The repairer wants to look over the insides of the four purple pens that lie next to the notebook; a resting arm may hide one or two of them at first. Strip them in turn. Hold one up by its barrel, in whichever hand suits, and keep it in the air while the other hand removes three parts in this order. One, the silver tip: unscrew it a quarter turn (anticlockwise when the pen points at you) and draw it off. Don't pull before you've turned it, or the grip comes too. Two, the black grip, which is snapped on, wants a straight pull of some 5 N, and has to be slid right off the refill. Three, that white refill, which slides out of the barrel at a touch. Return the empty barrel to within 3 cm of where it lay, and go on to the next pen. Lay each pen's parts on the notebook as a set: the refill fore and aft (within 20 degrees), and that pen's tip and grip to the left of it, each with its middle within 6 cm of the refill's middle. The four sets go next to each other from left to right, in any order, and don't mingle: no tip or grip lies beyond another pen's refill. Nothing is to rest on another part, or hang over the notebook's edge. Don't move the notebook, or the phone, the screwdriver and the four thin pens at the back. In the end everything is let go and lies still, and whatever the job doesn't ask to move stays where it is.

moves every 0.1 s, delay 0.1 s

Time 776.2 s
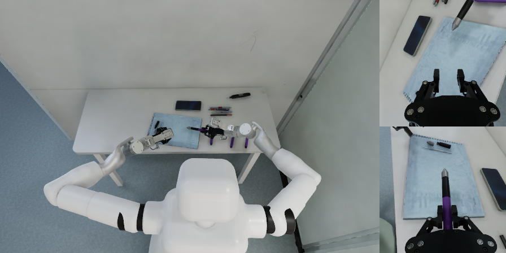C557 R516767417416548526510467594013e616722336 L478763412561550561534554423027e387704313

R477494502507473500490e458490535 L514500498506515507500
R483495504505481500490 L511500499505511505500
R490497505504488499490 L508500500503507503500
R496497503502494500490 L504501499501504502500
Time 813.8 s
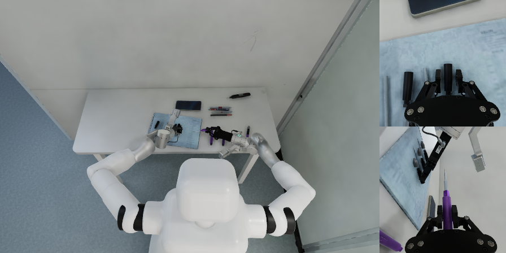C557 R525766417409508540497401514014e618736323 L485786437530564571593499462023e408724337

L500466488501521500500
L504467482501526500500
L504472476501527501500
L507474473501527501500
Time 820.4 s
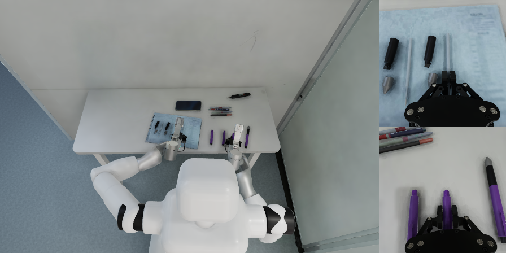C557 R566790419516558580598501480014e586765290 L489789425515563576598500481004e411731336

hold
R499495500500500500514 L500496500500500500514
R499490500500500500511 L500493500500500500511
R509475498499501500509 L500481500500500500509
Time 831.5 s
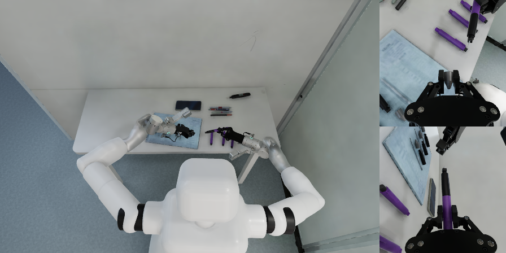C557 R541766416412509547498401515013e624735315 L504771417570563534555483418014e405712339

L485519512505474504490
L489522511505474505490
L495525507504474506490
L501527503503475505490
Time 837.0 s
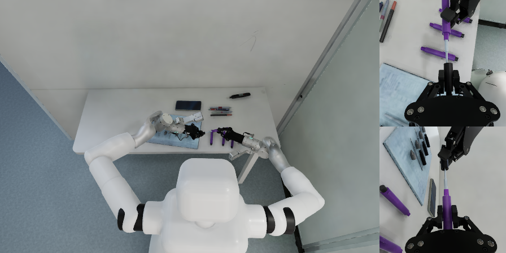C557 R541766416412509547497401515013e624735315 L516767413574565518524500403013e411708346

L486500500500495500490
L488501506500491500490
L485505515500483500490
L482507522500476499490
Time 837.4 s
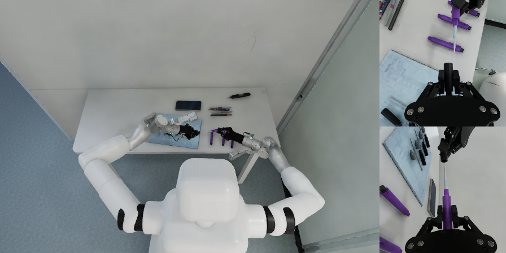C557 R541766416412509547498401515013e624735315 L510768416571564529537501407013e407709343

L482512525499473499490
L484515526499472500490
L487518525499472500490
L492520523500473499490
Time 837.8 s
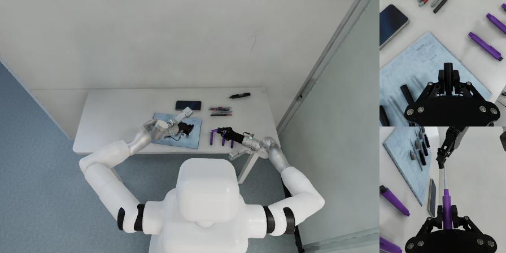C557 R541766416412509547498401515013e624735315 L502773429553564555572501430014e408716341

L494526519500473499490
L496530515499473499490
L500530508499479499490
L503527503499485499490
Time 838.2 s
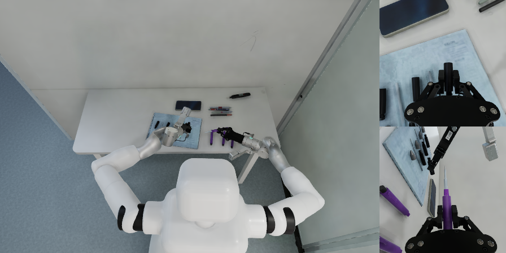C557 R541766416412509547498401515013e624735315 L499783436530564571592501461014e415725343

L502519500499492499490
L502511499
L500504501
hold
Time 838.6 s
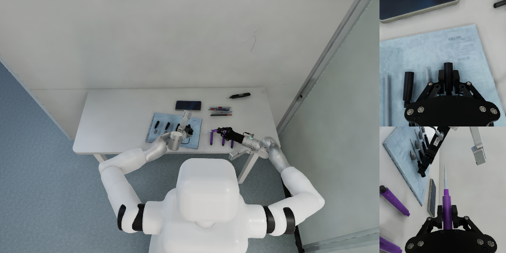C557 R541766416412509547498401515013e624735315 L499789436525564573595500468013e419730343

hold
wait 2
L500496499500501500514
L500492499500501500510
L501481497501508500509
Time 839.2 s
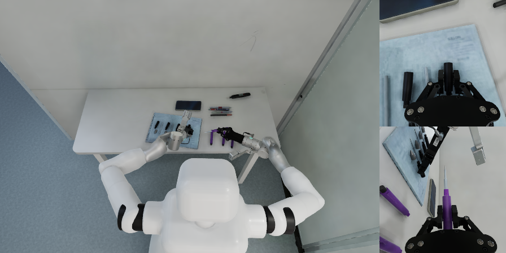C557 R541766416412509547498401515013e624735315 L500788436526564572594499467022e418728343

L501471496501514500500
L501466490501520501500
L503466483501525501500
L506470477501527500500
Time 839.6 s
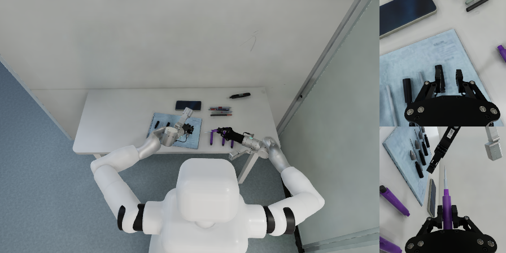C557 R541766416412509547498401515013e624735315 L504777430546564562581499441023e411721342

L507473476501526501500
L511478473501526501495
L515479473501527500495
L519484477501526500500
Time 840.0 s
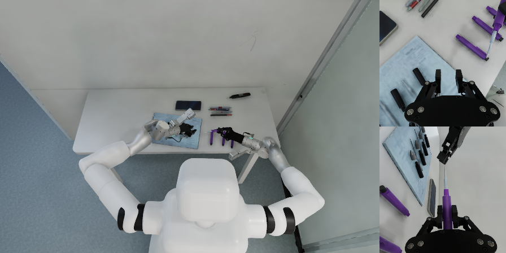C557 R541766416412509547498401515013e624735315 L510768418567563539551499414019e407712341

L522486484501525501500
L521491491501519500500
L516494498501512500500
L507499500500505501500
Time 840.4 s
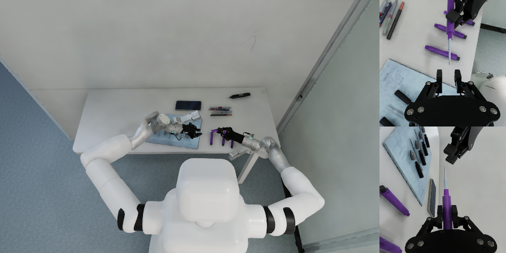C557 R541766416412509547498401515013e624735315 L517764413575563519525500403019e409708345

L503498501
hold
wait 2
L503501502
L508502503
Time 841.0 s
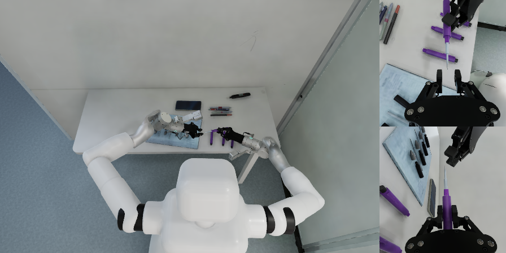C557 R541766416412509547498401515013e624735315 L518764413575563519524500403019e412708347

L517504505500501501500
L524506506
L525506506
L522506505499501501500
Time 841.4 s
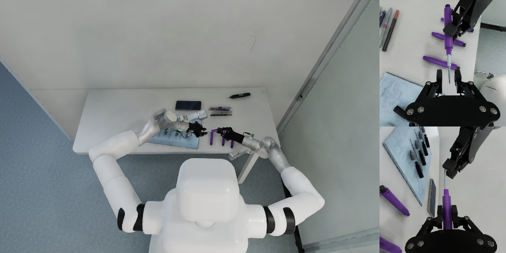C557 R541766416412509547498401515014e624735315 L526765415575564518523501403019e417709350

L514504503
L509502501
L503501501500500500482
L501500501500500500482
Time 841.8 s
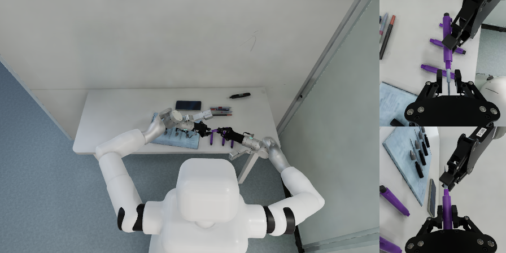C557 R541766416412509547498401515014e624735315 L530766416574565517522500403011e421709353

L500500500500500500490
L500501500
L497500499
L494500498
L483500495
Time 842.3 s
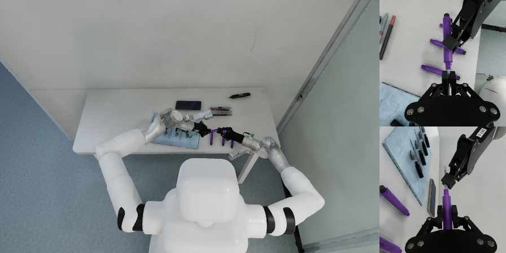C557 R540765416412509547498401515014e624735315 L530766416575564517522500403004e420709352

L472501493
L464501491
L460500490
L468500492
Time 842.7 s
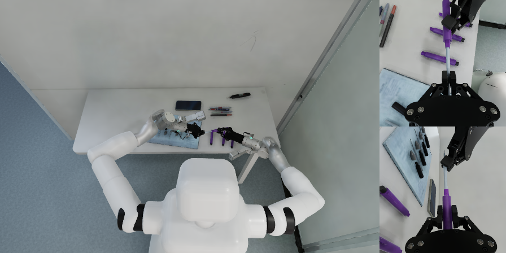C557 R541766416412509547497401515014e624735315 L517766413575564517522500402004e413708347

L478500495
R503501501498503500490 L488500498500496500497
R507501501495507500490 L491501502500491500497
R512503500490514499490 L491505506500483499497
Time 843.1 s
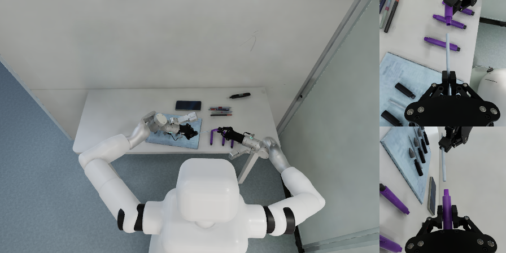C557 R542766417415511551499402518014e626734312 L511767413573565522528500404004e407709343

R516503500486519499490 L489509509500477499497
R517504497484520500490 L490514508500475500497
R517504497484521500490 L494515509500474500497
R518504497484521502490 L497517508499474499497
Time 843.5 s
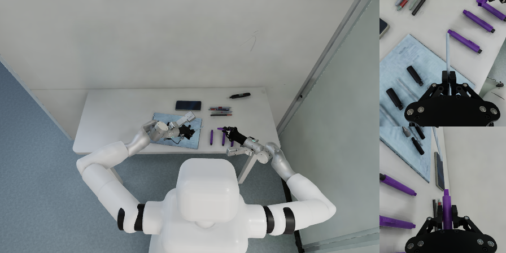C557 R551767419435524572508408538014e631730304 L506771419560564548562501421004e406714339

R517503496484521504490 L500518506499474499497
R518505497484522505490 L502520504499474499497
R517505497485522506490 L504520502500475498497
R517505498485522508490 L505521501500475498497
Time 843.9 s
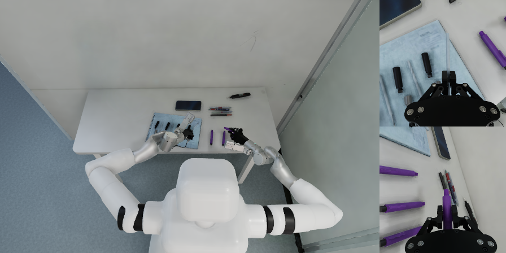C557 R560769419458538583530420552014e634729300 L504779423537564568587501451004e411725340

R517505499486522509490e499502499 L505522499499475499497
R517505499488522510490e497506500 L505521498499480499497
R517505499488522510490 L505519498499486499497
R516506499489522512490 L502514499500493499497
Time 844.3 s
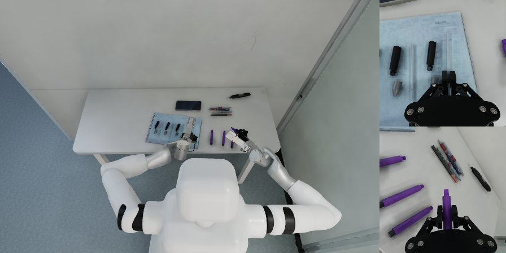C557 R569772419481550584559437551014e632732299 L504787423516564575598500479004e420734341

R517506501491522514490 L502508500
R518509500492522515490 L500505500
R518509500492523515490 L501502499
R518511500493523515490 L501501499
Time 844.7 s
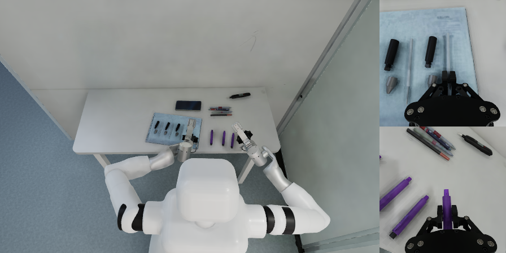C557 R576775419497558582584457533014e624742297 L505789423515563576598500481004e423736341

R518512500495523516490e471529493
R517515499496524517490e469527492
R516516500497524517490
R512518499498523517490
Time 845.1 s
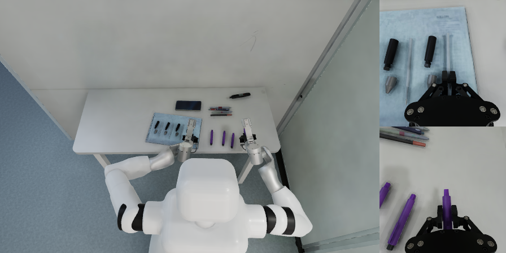C557 R583780419510562578598480503013e611753294 L505789423515563576598500481004e423736341

R511520499499523517490
R506520499500518514490e472514494
R503520499500514510490e483508496
R502515499500507505490
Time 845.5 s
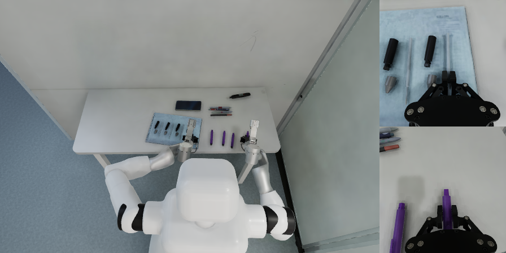C557 R588787419519564575597499477014e599761292 L505789423515563576598500481004e423736341

R498511499
R499505499
R499502499
hold
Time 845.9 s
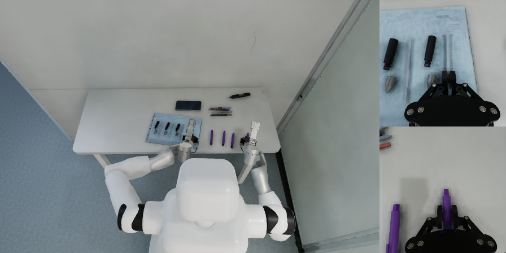C557 R587790419518565574597501475014e597761292 L505789423515563576598500481004e423736341

hold
hold
R499496500500500500514 L500495500500500500514
R499493500500500500511 L499491500500500500511
R500479499500500500509 L496476498500500500509
